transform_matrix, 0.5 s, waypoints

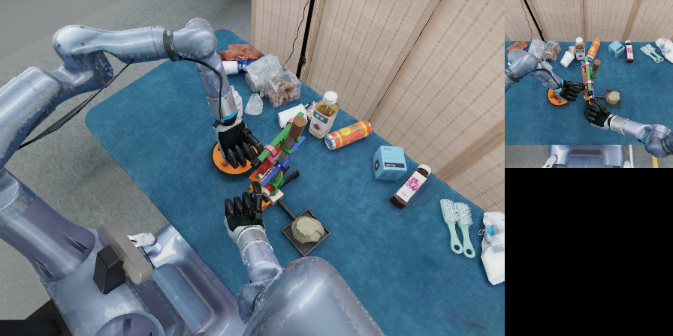R 376 -21 233, 85 50 14, 0 26 -97, 23, tips -7 96 114, -21 119 142, -24 79 88, -41 80 80, -57 82 66. L 436 1 232, 22 -96 -14, 1 15 -99, 13, tips -1 99 113, 19 113 146, 19 78 80, 37 82 73, 54 83 64. Camera 181 -221 850, 32 34 -89, 73 -68 0
right matrix: 0.521 0.004 0.854 0.376 -0.825 0.258 0.502 -0.021 -0.218 -0.966 0.138 0.233; gripper: 0.023; thumb: -0.007 0.096 0.114; index: -0.021 0.119 0.142; middle: -0.024 0.079 0.088; ring: -0.041 0.080 0.080; little: -0.057 0.082 0.066
left matrix: -0.975 0.009 0.221 0.436 -0.217 0.149 -0.965 0.001 -0.041 -0.989 -0.143 0.232; gripper: 0.013; thumb: -0.001 0.099 0.113; index: 0.019 0.113 0.146; middle: 0.019 0.078 0.080; ring: 0.037 0.082 0.073; little: 0.054 0.083 0.064

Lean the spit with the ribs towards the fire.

right matrix: 0.515 0.004 0.857 0.370 -0.831 0.249 0.498 -0.031 -0.211 -0.969 0.132 0.232; gripper: 0.049; thumb: -0.009 0.093 0.120; index: -0.022 0.128 0.144; ring: -0.041 0.080 0.079
left matrix: -0.975 0.066 0.210 0.433 -0.199 0.153 -0.968 0.034 -0.096 -0.986 -0.136 0.240; gripper: 0.043; thumb: 0.001 0.096 0.121; index: 0.019 0.124 0.149
